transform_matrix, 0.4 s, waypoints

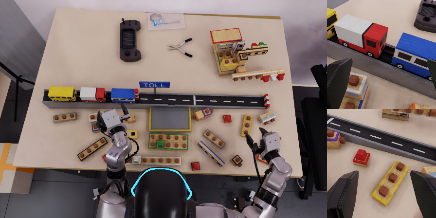R 297 -335 102, 85 34 -39, 38 -92 2, 56. L 348 212 132, 85 41 -31, 44 -90 1, 82. Camera 49 -6 985, 34 2 -94, 6 -100 0
right matrix: 0.357 0.381 0.853 0.297 0.170 -0.924 0.342 -0.335 0.919 0.022 -0.395 0.102; gripper: 0.056
left matrix: 0.278 0.438 0.855 0.348 0.143 -0.899 0.414 0.212 0.950 0.007 -0.313 0.132; gripper: 0.082

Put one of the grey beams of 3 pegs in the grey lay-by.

right matrix: 0.314 0.775 0.549 0.279 0.387 -0.633 0.671 -0.219 0.867 0.002 -0.498 0.057; gripper: 0.055
left matrix: 0.279 0.438 0.855 0.348 0.142 -0.899 0.414 0.212 0.950 0.006 -0.313 0.132
